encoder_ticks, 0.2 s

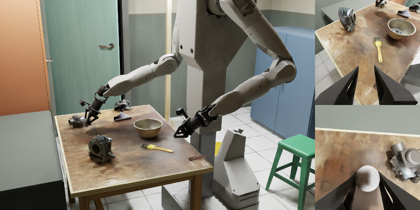R joints -12 -3 -9 58 9 -35 11, 647 -316 74, 57 -1 -82, 0 -100 1, 51. L joints -36 25 1 -103 -4 6 39, 311 241 156, 51 -58 -64, -75 -66 -1, 41. Torso joints -107. Base. Camera 1047 1623 883, -39 -86 -34, -91 41 0
1913,2013,1950,2708,2149,1650,2169,51,1637,2334,2060,871,2000,2122,2495,41,-107,0,0,2048

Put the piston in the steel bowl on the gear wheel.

1949,2013,1956,2791,2153,1608,2180,10,1637,2334,2060,871,2000,2122,2495,42,-107,0,0,2048
